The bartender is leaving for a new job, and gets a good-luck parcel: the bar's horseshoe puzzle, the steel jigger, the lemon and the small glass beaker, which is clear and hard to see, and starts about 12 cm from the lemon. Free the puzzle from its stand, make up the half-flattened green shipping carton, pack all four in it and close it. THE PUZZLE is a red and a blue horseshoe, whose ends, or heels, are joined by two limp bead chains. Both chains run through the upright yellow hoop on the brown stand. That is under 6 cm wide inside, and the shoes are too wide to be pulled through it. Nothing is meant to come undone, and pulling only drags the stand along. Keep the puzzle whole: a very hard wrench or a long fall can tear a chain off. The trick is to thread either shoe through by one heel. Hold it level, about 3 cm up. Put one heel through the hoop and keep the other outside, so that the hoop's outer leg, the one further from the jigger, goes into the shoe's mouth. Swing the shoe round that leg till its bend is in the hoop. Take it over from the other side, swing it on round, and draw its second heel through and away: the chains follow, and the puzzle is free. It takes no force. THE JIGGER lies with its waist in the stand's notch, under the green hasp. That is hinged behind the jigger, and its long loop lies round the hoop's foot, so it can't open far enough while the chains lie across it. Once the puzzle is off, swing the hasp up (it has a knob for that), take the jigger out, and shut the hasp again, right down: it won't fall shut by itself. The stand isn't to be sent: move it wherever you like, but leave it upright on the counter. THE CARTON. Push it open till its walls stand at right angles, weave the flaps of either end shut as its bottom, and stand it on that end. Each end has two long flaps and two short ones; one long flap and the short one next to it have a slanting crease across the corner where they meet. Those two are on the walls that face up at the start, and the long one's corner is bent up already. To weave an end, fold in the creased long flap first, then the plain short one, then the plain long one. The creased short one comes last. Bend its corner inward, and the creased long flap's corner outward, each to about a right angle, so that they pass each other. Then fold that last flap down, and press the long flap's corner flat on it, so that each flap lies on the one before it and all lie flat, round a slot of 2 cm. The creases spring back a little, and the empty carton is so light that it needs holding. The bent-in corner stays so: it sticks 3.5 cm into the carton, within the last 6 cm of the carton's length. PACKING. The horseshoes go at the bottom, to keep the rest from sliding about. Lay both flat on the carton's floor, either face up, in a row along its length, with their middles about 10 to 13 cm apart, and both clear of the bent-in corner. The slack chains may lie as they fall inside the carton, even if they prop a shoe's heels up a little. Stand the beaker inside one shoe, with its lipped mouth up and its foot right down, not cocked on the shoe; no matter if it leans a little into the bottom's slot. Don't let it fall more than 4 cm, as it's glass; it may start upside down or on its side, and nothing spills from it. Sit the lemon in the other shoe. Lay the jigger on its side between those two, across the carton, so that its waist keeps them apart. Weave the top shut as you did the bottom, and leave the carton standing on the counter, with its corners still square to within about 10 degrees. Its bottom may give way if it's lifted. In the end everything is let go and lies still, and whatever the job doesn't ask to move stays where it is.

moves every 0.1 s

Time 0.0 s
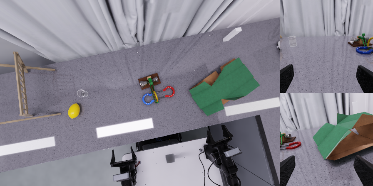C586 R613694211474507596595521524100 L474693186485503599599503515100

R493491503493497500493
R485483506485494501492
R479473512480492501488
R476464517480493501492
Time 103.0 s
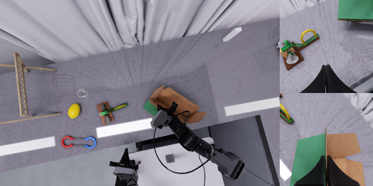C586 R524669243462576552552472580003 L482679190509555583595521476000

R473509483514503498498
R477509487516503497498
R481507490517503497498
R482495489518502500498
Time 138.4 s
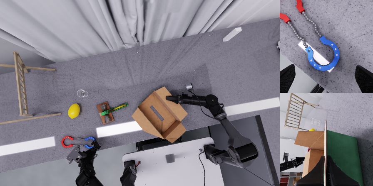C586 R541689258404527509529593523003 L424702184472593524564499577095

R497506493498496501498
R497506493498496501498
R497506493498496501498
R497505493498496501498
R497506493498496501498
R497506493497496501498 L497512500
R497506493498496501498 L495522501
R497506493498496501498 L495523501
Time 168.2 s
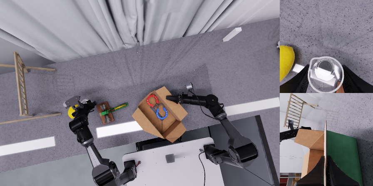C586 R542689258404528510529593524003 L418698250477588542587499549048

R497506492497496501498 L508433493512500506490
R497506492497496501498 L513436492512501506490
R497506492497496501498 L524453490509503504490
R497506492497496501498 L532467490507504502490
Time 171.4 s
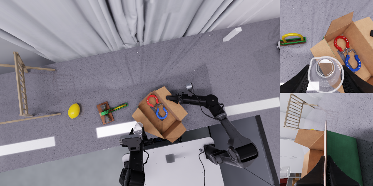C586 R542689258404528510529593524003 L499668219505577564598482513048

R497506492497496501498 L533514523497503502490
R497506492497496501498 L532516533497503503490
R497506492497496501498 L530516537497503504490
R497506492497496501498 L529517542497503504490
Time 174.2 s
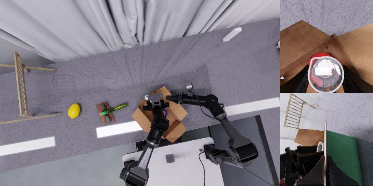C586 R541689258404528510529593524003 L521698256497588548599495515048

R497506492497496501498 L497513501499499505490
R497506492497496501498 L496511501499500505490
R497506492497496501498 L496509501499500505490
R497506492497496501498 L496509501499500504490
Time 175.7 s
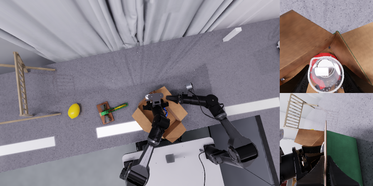C586 R541689258404528510529593524003 L520701256493588547599500515048

R497506492497496501498 L499500496
R497506492497496501498 L500497498
R497506492497496501498 L500496500
R497506492497496501498 L500498501
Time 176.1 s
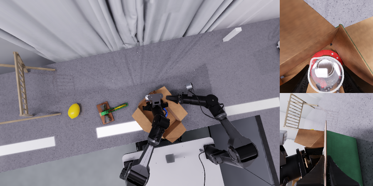C586 R541689258404528510529593524003 L520704255492589545599501515048

R497506492497496501498 L501500501503500499490
R497506492497496501498 L501500502503501499490
R497506492497496501498 L501500502503501498490
R497506492497496501498 L501502502503501498490
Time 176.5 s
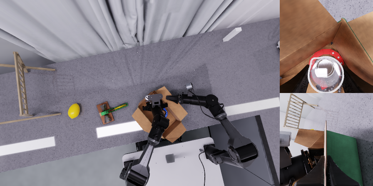C586 R541689258404528510529593524003 L520706255492589545599501515048

R497506492497496501498 L501499502503500498490
R497506492497496501498 L501497502
R497506492497496501498 L500497502
R497506492497496501498 L500497502
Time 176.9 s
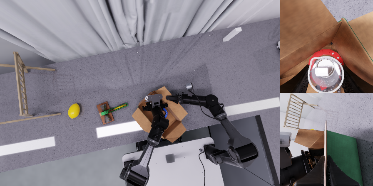C586 R541689258404528510529593524003 L520706255493588546599500515048

R497506492497496501498 L500497502501500499518
R497506492497496501498 L501497502501500499518
R497506492497496501498 L500498501501500499511
R497506492497496501498 L500498501
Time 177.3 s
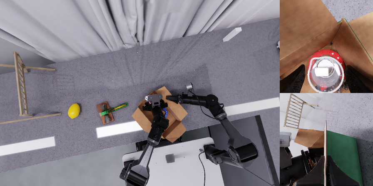C586 R542689259404528510529593524003 L520706255493588546599500515064

R497506492497496501498 L501498501
R497506492497496501498 L501498501
R497506492497496501498 L500498501
R497506492497496501498 L500498501
R497506492497496501498 L500488501501501499500
R497506492497496501498 L500479500502501499500
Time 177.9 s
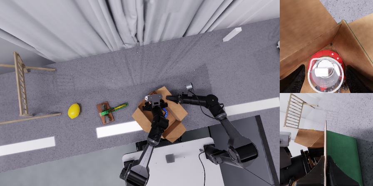C586 R542689258404528510529593524003 L520705255493588547599499515064

R497506492497496501498 L500465498504502497500
R497506492497496501498 L500456494504503496500
R497506492497496501498 L499448487506504495500
R497506492497496501498 L497443482508505494500
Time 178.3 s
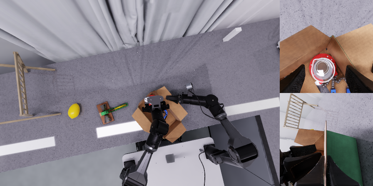C586 R541689258404528510529593524003 L521690254500584555599493512064

R497506492497496501498 L489452471507505496500
R497506492497496501498 L481464463504506499500
R497506492497496501498 L473482453501505503500
R497506492497496501498 L468493449500505506500
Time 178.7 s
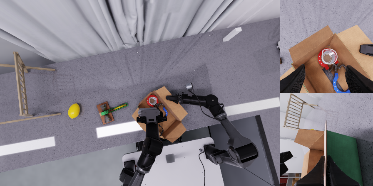C586 R541689258404528510529593524003 L514675241504580560599490506064

R497506492497496501498 L466498447499505507500
R497506492497496501498 L465499448499505508500
R497506492497496501498 L462501461498505509500
R497506492497496501498 L459505471497504510500
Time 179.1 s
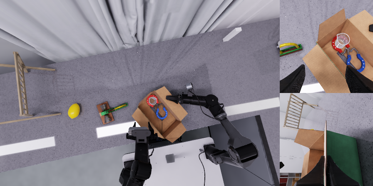C586 R541689258404528510529593524003 L501670224502578563600497501064

R497506492497496501498 L454511494494505512505
R497506492497496501498 L452515511492505513505
R497506492497496501498 L446519528490505513507
R497506492497496501498 L442520539490505513505
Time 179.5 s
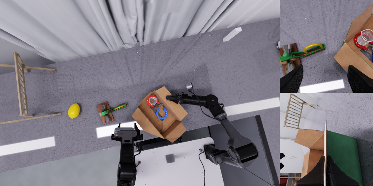C586 R541689258404528510529593524003 L481670225492579560599511498072

R497506492497496501498 L437524542490506511506
R497506492497496501498 L434526539490506510505
R497506492497496501498 L431525533492506508507
R497506492497496501498 L429524529493505507505
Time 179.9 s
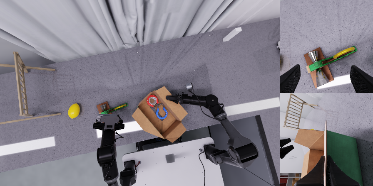C586 R541689258404528510529593524003 L457675235483583553597524493080

R497506492497496501498 L428523523495505506506
R497506492497496501498 L427523519496505505505
R497506492497496501498 L426522512497505505507
R497506492497496501498 L426521507497505504505
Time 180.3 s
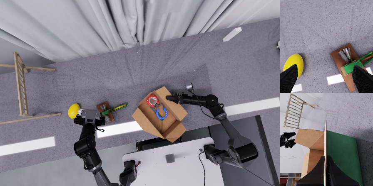C586 R541689258404528510529593524003 L430681238478584549594532488088

R497506492497496501498 L427521501498504504506
R497506492497496501498 L427521497499504504500
R497506492497496501498 L429521491500504504507
R497506492497496501498 L429519487500504504505
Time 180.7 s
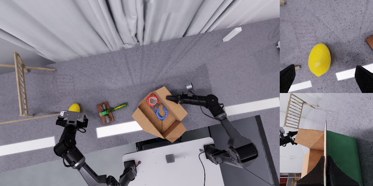C586 R541689258404528510529593524003 L404687233473584546591538484096

R497506492497496501498 L455513493502503502500
R497506492497496501498 L480507501503503499500
R497506492497496501498 L499502509504502497500
R497506492497496501498 L505500511504502497500
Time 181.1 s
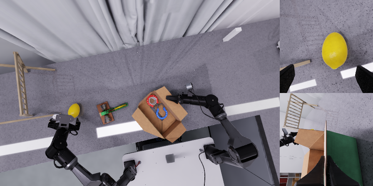C586 R541689258404528510529593524003 L395690230471584546589541482097

R497506492497496501498 L505501510504501496500
R497506492497496501498 L505501510504501496500
R497506492497496501498 L504501509503501497500
R497506492497496501498 L503501506
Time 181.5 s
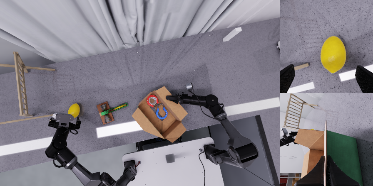C586 R541689258404528510529593524003 L396690231474584548590539482097

R497506492497496501498 L501500503
R497506492497496501498 L501500502
R497506492497496501498
R497506492497496501498
R497506492497496501498
R497506492497496501498 L499513503498501495500
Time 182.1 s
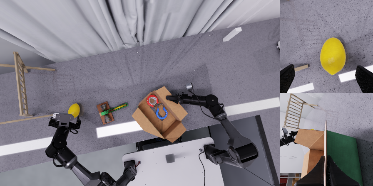C586 R541689258404528510529593524003 L396690232474583549591538482097

R497506492497496501498 L498526505497501490500
R497506492497496501498 L498535505495501487500
R497506492497496501498 L499539503495501486500
R497506492497496501498 L499533503496501490500
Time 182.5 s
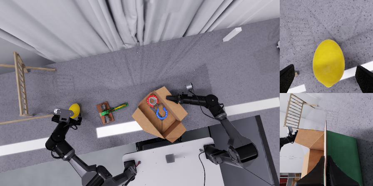C586 R541689258404528510529593524003 L395701236485587546594527480097

R497506492497496501498 L499526504498500494500
R497506492497496501498 L499521505499500497500
R497506492497496501498 L498518507
R497506492497496501498 L500514506
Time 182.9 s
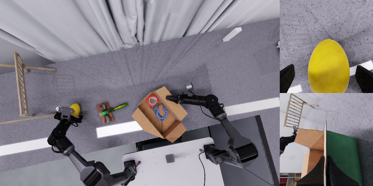C586 R541689258404528510529593524003 L393709238487588545595524480097

R497506492497496501498 L502511505
R497506492497496501498 L504505502
R497506492497496502498 L504501499
R497506492497496501498 L504499498
